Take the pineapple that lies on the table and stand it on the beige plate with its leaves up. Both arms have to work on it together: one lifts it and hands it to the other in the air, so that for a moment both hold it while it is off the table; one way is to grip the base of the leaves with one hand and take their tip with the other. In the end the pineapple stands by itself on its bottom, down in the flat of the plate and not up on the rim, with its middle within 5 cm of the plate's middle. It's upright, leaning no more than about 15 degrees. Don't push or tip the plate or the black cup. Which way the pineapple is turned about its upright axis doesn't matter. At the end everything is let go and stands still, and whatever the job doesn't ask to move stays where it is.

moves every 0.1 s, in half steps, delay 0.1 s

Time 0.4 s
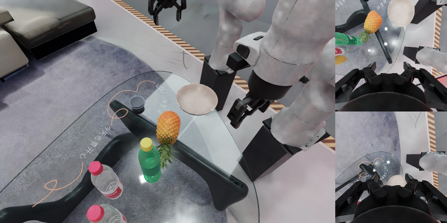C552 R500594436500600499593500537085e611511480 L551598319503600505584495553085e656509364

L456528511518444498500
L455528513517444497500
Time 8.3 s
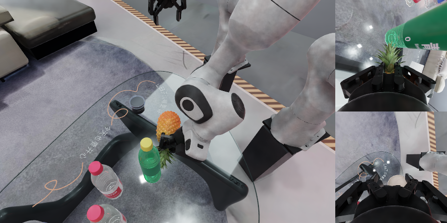C552 R500594436500600499593500537085e611511480 L496659326443582503418443508022e580517343

L502500504500500500481
L502500501500500500481
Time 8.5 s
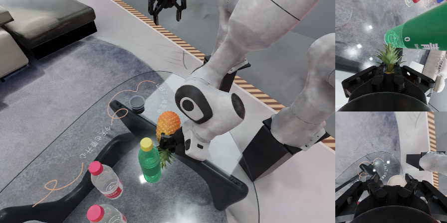C552 R500594436500600499593500537085e611511480 L496659326443582503419443508020e580517343

L502500501500500500481
hold
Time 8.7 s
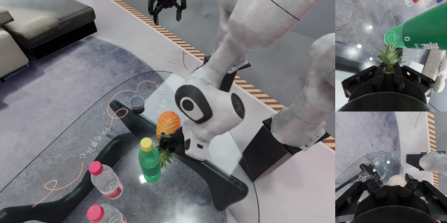C552 R500594436500600499593500537085e611511480 L496659326443582504419443508020e580517343

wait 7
R503500495 L514474507499504504490
R507500490500504500500 L524450514499508509490
R514498483500506500473 L531424519498518521490
R520498475500508500473 L534402521496526531490
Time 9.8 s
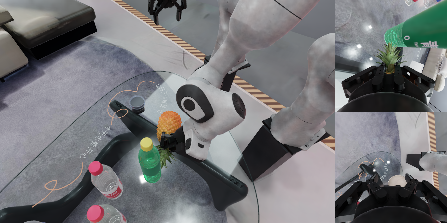C552 R501594435500600500593500536083e611511480 L497658327442581504419442510020e582516343

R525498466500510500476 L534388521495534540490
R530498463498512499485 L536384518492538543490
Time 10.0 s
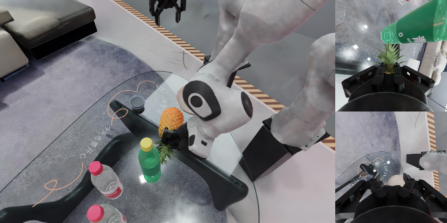C552 R501593434499600500594501535069e611511480 L497653328437577507424436515017e587513344

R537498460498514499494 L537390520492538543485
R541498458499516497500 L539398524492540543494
